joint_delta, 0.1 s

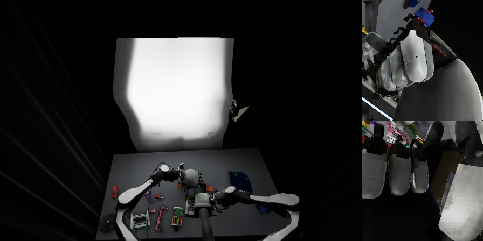R joints -41 -58 52 -83 34 -16, 290 -77 77, -30 2 -95, -10 -99 1, 19, tips 31 98 74, 33 52 79, 25 75 10, 40 75 -2, 55 74 -17. L joints 23 -85 93 91 -58 3, 417 -21 111, -50 -13 -86, -6 -98 18, 22, tips 35 -98 69, 35 -49 70, 16 -73 11, 31 -72 -4, 44 -72 -18. Camera -56 55 1193, 70 -2 -71, -4 -100 -2

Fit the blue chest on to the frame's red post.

R559566451432494595506t500500500i500501500 L543553466388501580507t500500500i500499500
